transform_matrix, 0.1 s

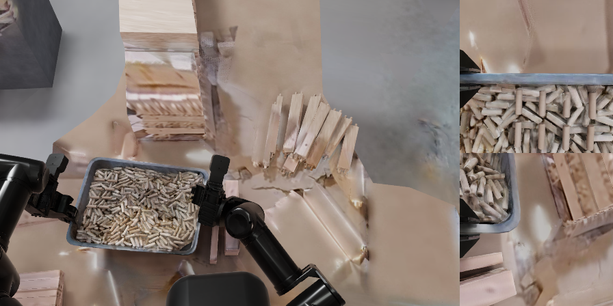R 545 28 140, 59 11 -80, -18 -95 -26, 11. L 467 417 142, -4 -20 -98, -14 -97 20, 11. Camera 10 -9 1320, 49 -3 -87, -5 -100 1
right matrix: 0.787 -0.180 0.590 0.545 -0.298 -0.949 0.107 0.028 0.541 -0.260 -0.800 0.140; gripper: 0.011
left matrix: 0.989 -0.145 -0.036 0.467 -0.149 -0.969 -0.198 0.417 -0.006 0.201 -0.980 0.142; gripper: 0.011

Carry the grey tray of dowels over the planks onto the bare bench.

right matrix: 0.784 -0.175 0.595 0.546 -0.292 -0.951 0.104 0.053 0.547 -0.255 -0.797 0.129; gripper: 0.000
left matrix: 0.990 -0.134 -0.040 0.465 -0.139 -0.972 -0.192 0.441 -0.013 0.195 -0.981 0.127; gripper: 0.000
